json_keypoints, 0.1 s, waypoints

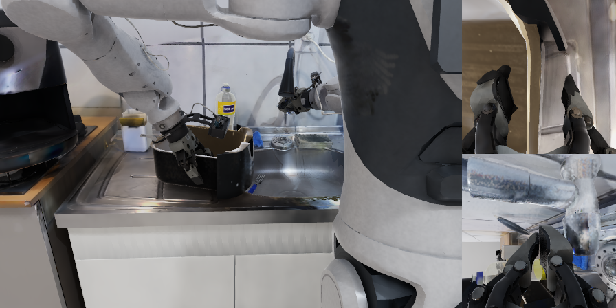R 644 93 134, 77 57 -29, -2 -43 -90, 0. L 276 356 54, 5 -46 -89, -97 20 -16, 55. Camera -481 315 431, 92 -4 -40, -4 -100 0
{"right": {"points": [552.4, 24.8, 168.8, 644.7, 97.7, 143.0, 644.3, 89.1, 124.9]}, "left": {"points": [269.8, 410.9, 160.1, 239.6, 363.4, 47.6, 312.3, 348.7, 59.4]}}

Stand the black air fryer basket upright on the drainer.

{"right": {"points": [551.7, 31.1, 164.4, 643.7, 104.3, 138.2, 643.4, 95.5, 120.2]}, "left": {"points": [269.0, 411.1, 157.9, 239.6, 362.5, 45.9, 311.7, 348.7, 57.7]}}
